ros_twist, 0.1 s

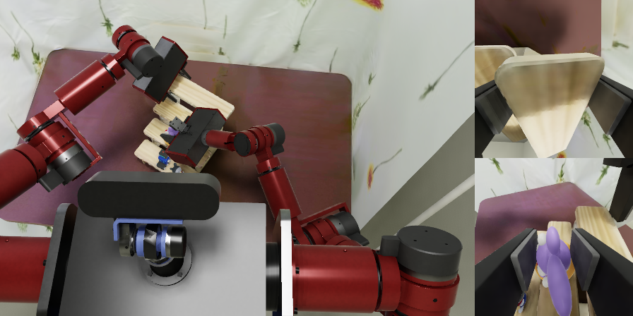R 418 87 170, 39 71 -58, 88 -48 0, 32. L 556 79 174, 16 -30 -94, 82 -49 29, 64. Camera -120 -104 1229, 40 1 -92, 3 -100 0

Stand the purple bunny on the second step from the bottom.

right_twist: {linear: {x: 0.001, y: 0.000, z: -0.021}, angular: {x: 0.00, y: 0.00, z: 0.00}}
right_gripper: {position: 0.030}
left_twist: {linear: {x: 0.000, y: 0.000, z: 0.000}, angular: {x: 0.00, y: 0.00, z: 0.00}}
left_gripper: {position: 0.062}
